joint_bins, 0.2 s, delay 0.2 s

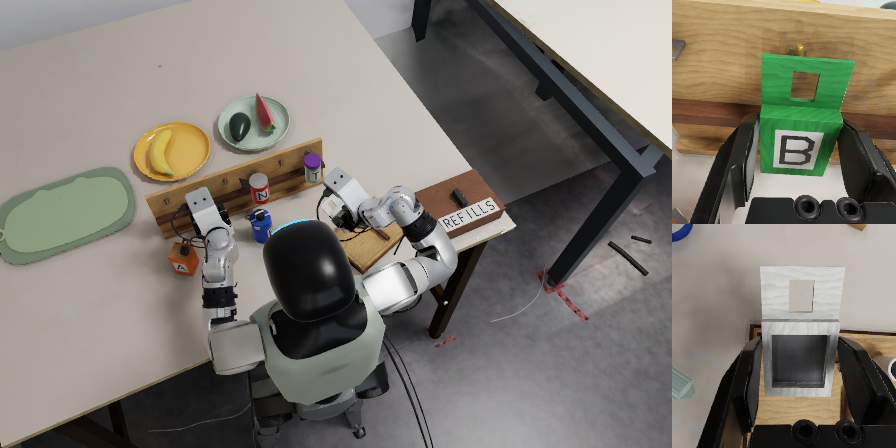R joints -20 -51 -7 -29 102 88 -42, 279 -168 98, 61 21 -76, 43 -90 10, 45. L joints -26 11 -8 -11 -27 50 30, 415 115 99, 94 4 -34, 5 -100 0, 46. Camera -331 101 1104, 49 -21 -84, -38 -93 1

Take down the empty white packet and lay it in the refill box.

136 122 150 126 80 113 174 0 128 128 128 129 129 127 128 0
